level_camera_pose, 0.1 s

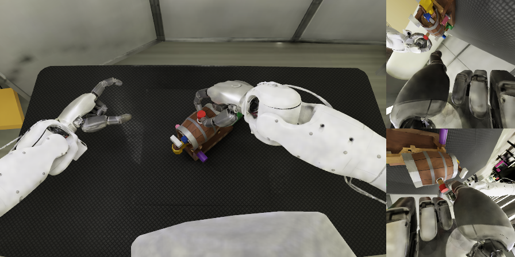R 21 613 326, -50 87 -7, 19 3 -98, 18, tips -38 -84 196, -36 -107 196, -18 -77 99, 1 -78 93, 19 -85 82. L -196 637 371, 82 50 28, -31 -2 95, 93, tips -63 48 198, -64 156 197, -21 74 101, -1 77 95, 18 83 84. Camera 786, 0 91 42, 100 0 0
R505653332450587493519503402018t500500500i500500500m500500500r500500500l500500500 L451659343582550528469498595093t500500500i500500500m500500500r500500500l500500500

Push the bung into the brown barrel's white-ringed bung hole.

R505654332451587493519503402000i500499500 L451659343582550528468498595095i500499500
